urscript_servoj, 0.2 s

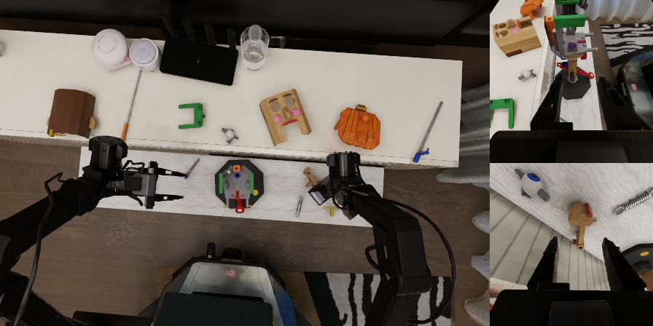R joints 9 116 -70 9 1 146, 378 -264 -31, 7 3 -100, -68 73 -3, 52. L joints -11 101 -63 5 -60 69, 352 116 150, 0 -92 -39, -100 0 0, 46. Camera 384 -34 870, 5 1 -100, 8 -100 -1
servoj([0.1646, 2.0321, -1.2226, 0.1514, 0.0097, 2.5523]) # right
rq_move(117) # right
servoj([-0.1975, 1.7638, -1.1077, 0.0866, -1.0453, 1.1999]) # left
rq_move(135) # left

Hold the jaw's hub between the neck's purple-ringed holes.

servoj([0.1612, 2.0351, -1.2159, 0.1502, 0.0149, 2.5391]) # right
rq_move(119) # right
rq_move(134) # left
